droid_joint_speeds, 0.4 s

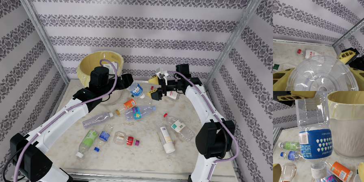R joints 6 112 106 -45 -70 -40, 424 -85 306, 8 96 -25, 98 -12 -13, 92. L joints -28 93 87 -12 9 -35, 439 36 352, 76 -57 -30, -34 -75 57, 60. Camera -65 -26 848, 65 1 -76, 3 -100 1

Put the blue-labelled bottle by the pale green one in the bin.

[-0.16, -0.65, -0.80, 0.68, 0.94, 0.76, 0.00, 0.36, 0.27, 0.99, -0.50, -0.01, 0.75, 0.79]
